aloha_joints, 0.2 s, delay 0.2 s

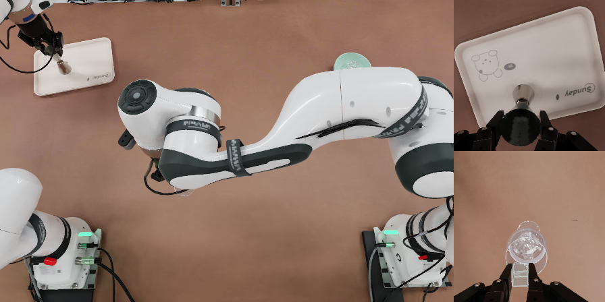R joints 55 37 29 -77 -17 109 22, 166 168 232, -2 -1 -100, 89 -45 -1, 22. L joints -111 -59 103 -104 64 107 -25, 624 631 147, 1 4 -100, -5 -100 -4, 48. Camera -101 17 1040, 36 1 -93, -1 -100 -1
[-1.943, -1.028, 1.789, -1.811, 1.118, 1.861, -0.431, 0.54, 0.953, 0.644, 0.511, -1.344, -0.294, 1.898, 0.390, 0.25]

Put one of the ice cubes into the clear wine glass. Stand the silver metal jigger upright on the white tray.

[-1.970, -1.066, 1.800, -1.766, 1.109, 1.855, -0.400, 0.09, 0.950, 0.656, 0.516, -1.323, -0.319, 1.898, 0.359, 0.00]
